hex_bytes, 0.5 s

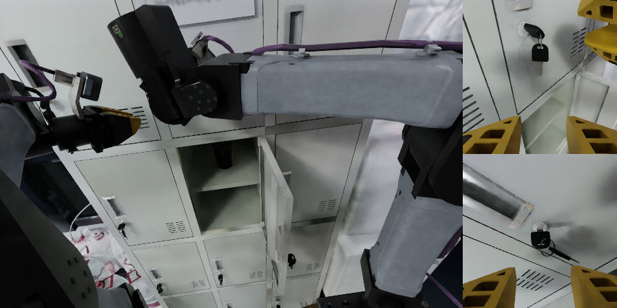R -132 114 429, -26 16 95, 61 79 4, 36. L -229 162 404, 69 16 70, 71 1 -70, 29. Camera 727, -6 56 83, 100 10 0

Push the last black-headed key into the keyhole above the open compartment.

8117F77F88037FC8079CD800800800800800800ADB
